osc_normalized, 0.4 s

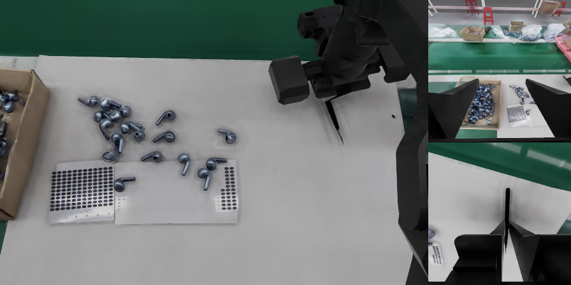R 436 -215 32, 3 0 -100, 25 -97 1, 5. L 352 231 281, 77 -1 -63, -1 -100 0, 86. Camera 91 -48 612, 41 1 -91, 2 -100 0

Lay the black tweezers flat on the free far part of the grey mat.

[0.004, 0.000, -0.036, 0.000, 0.000, 0.000, 1.00, 0.000, 0.000, 0.000, 0.000, 0.000, 0.000, -1.00]
